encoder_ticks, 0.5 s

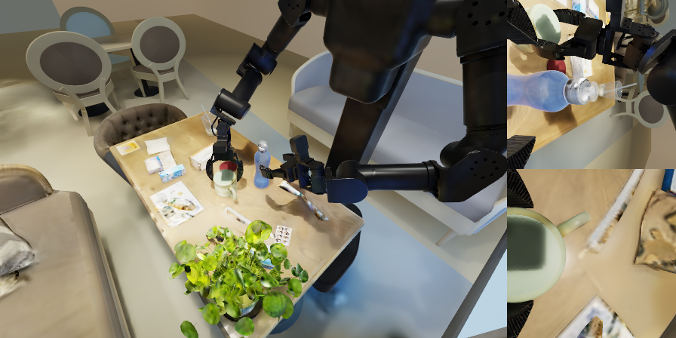R joints -1 -41 26 -97 -8 45 29, 371 -262 51, 30 30 -91, 72 -69 1, 104. L joints -16 32 -63 -95 11 1 -37, 234 -126 182, -10 -92 -39, -99 11 0, 105. Camera 709 308 752, -48 -54 -69, -75 66 0
2039,1580,2349,941,1954,2556,2374,104,1863,2410,1330,963,2169,2064,1626,105

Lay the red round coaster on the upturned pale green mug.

2091,1473,2314,800,1931,2653,2408,105,1863,2410,1330,963,2169,2064,1626,105
